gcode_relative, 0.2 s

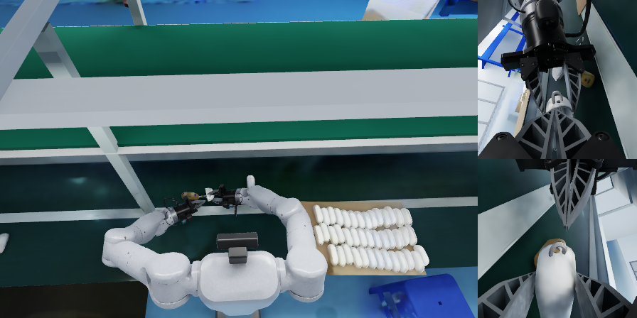R 481 126 68, 21 93 -30, 43 19 88, 30. L 449 159 87, 51 -84 -19, -42 -5 -91, 0. Camera -173 9 1390, 55 -3 -83, -4 -100 0

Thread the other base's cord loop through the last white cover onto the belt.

T1 G91 G1 X-1.2 Y1.4 Z0.9 A0.2 B0.1 C0.2 S16.0
T2 G91 G1 X-4.4 Y-4.5 Z2.4 A0.1 B-0.2 C0.4 S30.0
